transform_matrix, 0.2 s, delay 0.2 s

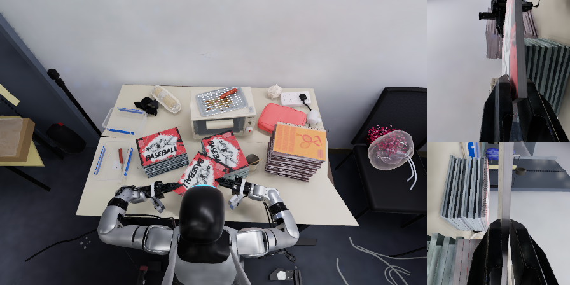R 246 -34 145, 25 97 0, 0 0 100, 5. L 217 119 146, 21 -98 0, 0 0 -100, 5. Camera -113 -44 1037, 51 3 -86, 4 -100 -2
right matrix: -0.969 0.002 0.247 0.246 0.247 -0.001 0.969 -0.034 0.002 1.000 0.001 0.145; gripper: 0.005
left matrix: -0.977 -0.002 0.212 0.217 -0.212 0.003 -0.977 0.119 0.001 -1.000 -0.003 0.146; gripper: 0.005

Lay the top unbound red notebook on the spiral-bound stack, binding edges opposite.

right matrix: -0.969 0.002 0.247 0.246 0.247 0.000 0.969 -0.034 0.002 1.000 -0.001 0.144; gripper: 0.000
left matrix: -0.978 0.000 0.211 0.213 -0.211 0.012 -0.978 0.134 -0.003 -1.000 -0.011 0.146; gripper: 0.032
